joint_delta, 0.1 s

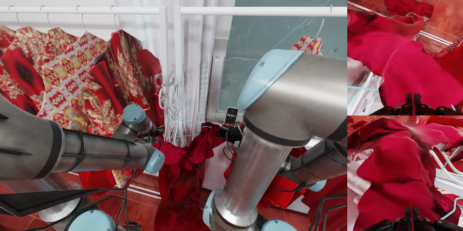R joints 56 -80 146 -166 -38 -8, 493 -170 1197, 53 59 -61, 12 66 74, 6. L joints 57 -90 142 -167 -79 -40, 469 166 1198, 45 -7 -89, -13 98 -14, 6. Camera -112 -1 1853, 75 7 -65, 6 -100 -4

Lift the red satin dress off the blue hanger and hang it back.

R530479487501458502494 L498499500503502495494
